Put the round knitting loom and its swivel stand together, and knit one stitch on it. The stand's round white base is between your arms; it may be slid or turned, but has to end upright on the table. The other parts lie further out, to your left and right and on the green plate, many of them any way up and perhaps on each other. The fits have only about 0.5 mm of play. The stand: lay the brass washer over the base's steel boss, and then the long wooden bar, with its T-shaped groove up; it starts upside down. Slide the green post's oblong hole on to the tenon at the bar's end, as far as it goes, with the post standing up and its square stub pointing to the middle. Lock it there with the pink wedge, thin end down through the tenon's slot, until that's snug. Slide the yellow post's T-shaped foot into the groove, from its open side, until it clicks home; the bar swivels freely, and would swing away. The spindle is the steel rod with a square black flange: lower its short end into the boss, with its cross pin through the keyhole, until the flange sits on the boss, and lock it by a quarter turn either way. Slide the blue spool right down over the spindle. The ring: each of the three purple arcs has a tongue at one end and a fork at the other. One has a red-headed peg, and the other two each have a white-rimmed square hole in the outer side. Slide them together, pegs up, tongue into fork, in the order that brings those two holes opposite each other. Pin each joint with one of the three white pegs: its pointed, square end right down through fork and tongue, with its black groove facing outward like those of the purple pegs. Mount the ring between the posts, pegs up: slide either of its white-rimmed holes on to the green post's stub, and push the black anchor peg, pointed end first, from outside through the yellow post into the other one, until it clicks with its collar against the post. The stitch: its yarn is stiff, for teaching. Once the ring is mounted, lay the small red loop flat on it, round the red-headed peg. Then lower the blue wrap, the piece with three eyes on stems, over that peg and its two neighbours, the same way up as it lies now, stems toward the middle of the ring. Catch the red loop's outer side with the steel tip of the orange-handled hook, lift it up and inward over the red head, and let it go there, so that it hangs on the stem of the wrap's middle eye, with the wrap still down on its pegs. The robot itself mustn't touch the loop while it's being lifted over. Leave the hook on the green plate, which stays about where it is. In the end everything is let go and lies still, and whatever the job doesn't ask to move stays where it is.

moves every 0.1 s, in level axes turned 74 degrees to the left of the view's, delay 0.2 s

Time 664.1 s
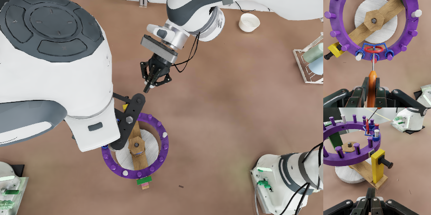C514 R446551585428566521528499596003e457441476 L399527606503598520400502508016e321421676

L503503485515499503490
L504506482516499505490
L504508480517498506490
L503509478518498506490
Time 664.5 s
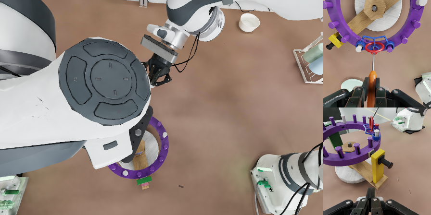C514 R446551585428566521528499596003e457441476 L399523607510592539401507509016e327421673

L502511475518497507490
L500514474518497507490
L498517474518498507490
L497518475517498507490
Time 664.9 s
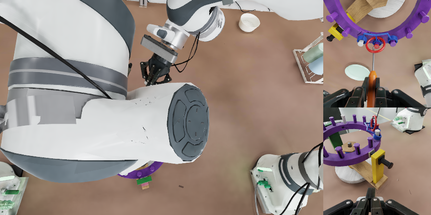C514 R446551585428566521528499596003e457441476 L400521606511581558401508509016e348423668

L497518478517498506490
L497517480516498505490
L497516482515499505490
L497515483514499504490
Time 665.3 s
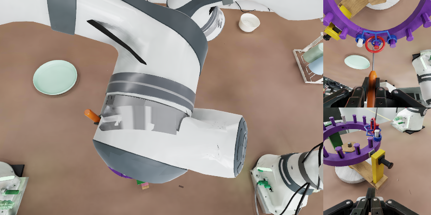C514 R446551585428566521528499596003e457441476 L400522602510568572400505508016e367432658

L497515484514499504490
L497516484513499504490
L497517485512499504490
L497518487508499504490
